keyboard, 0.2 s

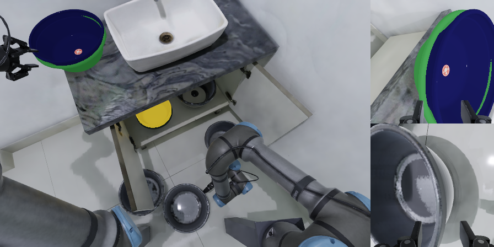R 143 1383 98, -44 82 -37, 62 57 53, 48. L -541 576 487, 21 74 65, 25 -68 69, 47. Camera 752, 0 93 38, 100 0 0

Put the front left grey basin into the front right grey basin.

R> a6 f8 s3 x10
